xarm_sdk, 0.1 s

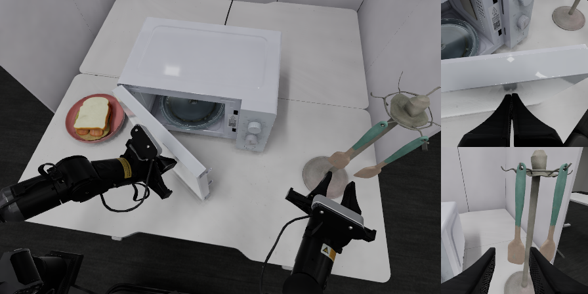R 277 -340 314, 93 -34 -12, -34 -94 1, 39. L 296 29 224, 49 -47 -73, -68 -73 1, 0. Camera 98 -129 783, 42 7 -90, 16 -99 0
right.set_servo_cartesian([276.8, -339.7, 313.6, 176.6, -83.3, -16.7])
right.set_gripper_position(336)
left.set_servo_cartesian([295.9, 29.2, 224.3, 179.4, -43.0, -42.6])
left.set_gripper_position(0)

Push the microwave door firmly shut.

right.set_servo_cartesian([276.8, -339.7, 313.5, 176.3, -83.3, -16.5])
right.set_gripper_position(343)
left.set_servo_cartesian([325.1, 7.1, 222.9, 179.9, -47.1, -42.5])
